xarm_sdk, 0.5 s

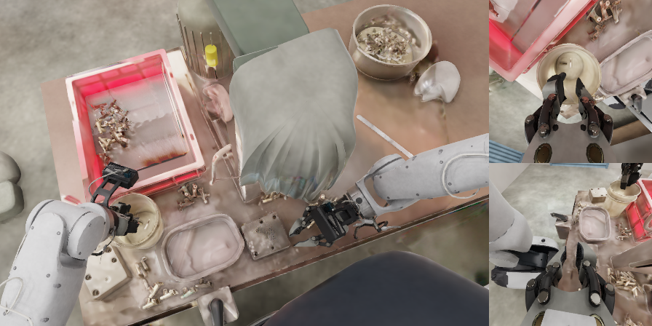R 276 -118 172, 0 92 -39, 100 0 -1, 18. L 495 197 132, 21 -22 -95, -71 -71 1, 18. Camera 203 42 937, 34 -17 -92, -45 -89 0
right.set_servo_cartesian([275.7, -118.0, 171.7, -179.2, -66.9, 89.1])
right.set_gripper_position(129)
left.set_servo_cartesian([494.9, 197.3, 132.3, 179.7, -17.9, -44.8])
left.set_gripper_position(124)

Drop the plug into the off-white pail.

right.set_servo_cartesian([275.6, -118.1, 171.8, -179.2, -66.9, 89.1])
right.set_gripper_position(133)
left.set_servo_cartesian([482.6, 211.9, 195.5, 180.0, -18.3, -44.9])
left.set_gripper_position(129)
